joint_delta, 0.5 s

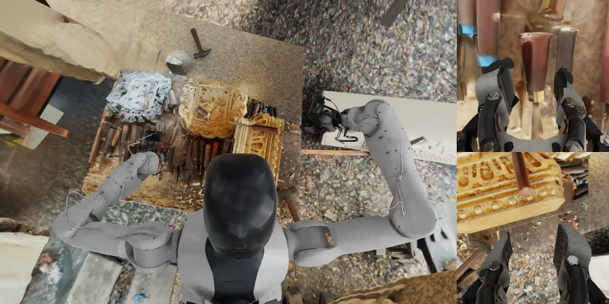R joints -96 30 107 -90 27 -56 46, 441 -308 341, 30 64 -71, 91 -42 0, 49. L joints 41 -16 -28 -114 9 31 -43, 435 333 47, 50 -4 -86, -9 -100 0, 44. Camera -21 9 1240, 36 0 -93, -2 -100 0

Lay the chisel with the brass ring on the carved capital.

R500500500500500500500501 L519481515525509491529501
